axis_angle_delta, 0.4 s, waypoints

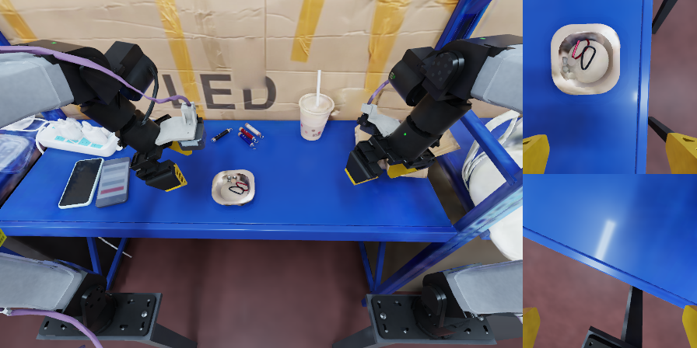R 225 -222 148, 3 25 -97, 35 -91 -22, 92. L 237 157 164, 6 -46 -89, -100 -5 -5, 71. Camera -89 -7 542, 63 2 -78, 1 -100 -2

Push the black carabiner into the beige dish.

right position: 0.0 0.0 0.0; rotation: -0.75 0.02 -0.66 0.3; gripper: 9.3
left position: -2.2 -0.4 0.9; rotation: -0.41 0.72 -0.56 4.8; gripper: 7.1
